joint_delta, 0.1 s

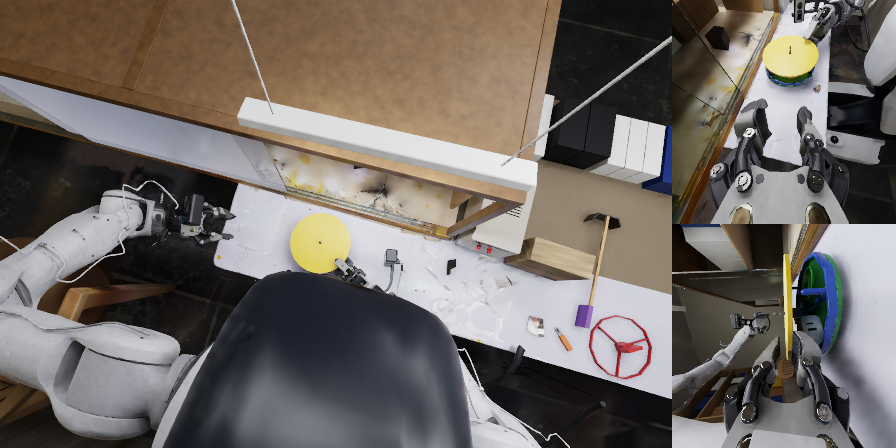R joints -92 -53 40 -93 14 -25 11, 253 12 51, 49 86 -11, -5 -10 -99, 15. L joints 85 -13 -47 -87 80 -40 52, 265 296 117, 19 -91 -38, -98 -20 0, 37. Camera 183 0 1027, 17 4 -98, 25 -97 0

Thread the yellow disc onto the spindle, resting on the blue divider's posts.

R476541509478511479497499 L500500500500500500500499
